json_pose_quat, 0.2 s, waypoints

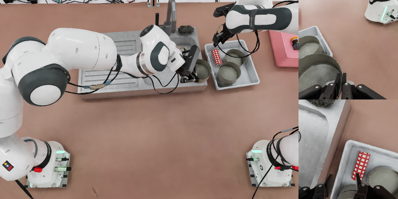R 556 -327 160, 2 14 -99, 44 -89 -12, 47. L 338 -185 175, -23 -67 -71, -92 38 -6, 8. Camera -99 33 1037, 36 1 -93, 0 -100 -1
{"right": {"position": [0.556, -0.327, 0.160], "rotation": [0.068, -0.971, -0.226, -0.026], "gripper": 0.047}, "left": {"position": [0.338, -0.185, 0.175], "rotation": [0.300, 0.507, -0.773, 0.233], "gripper": 0.008}}

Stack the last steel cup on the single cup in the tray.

{"right": {"position": [0.510, -0.314, 0.188], "rotation": [0.103, -0.940, -0.308, -0.100]}, "left": {"position": [0.338, -0.185, 0.176], "rotation": [0.301, 0.507, -0.774, 0.233], "gripper": 0.000}}
